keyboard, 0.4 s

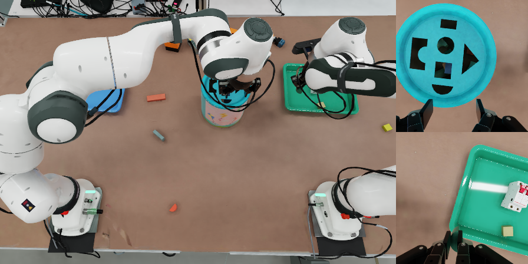R 405 851 530, 0 100 10, 98 -2 21, 15. L 125 770 443, 0 100 9, 100 0 5, 68. Camera 1024, -2 93 36, 100 2 0

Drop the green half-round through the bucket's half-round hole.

R> a40 r28 s9 q11 x15 L> a22 f8 s40 q5 x1
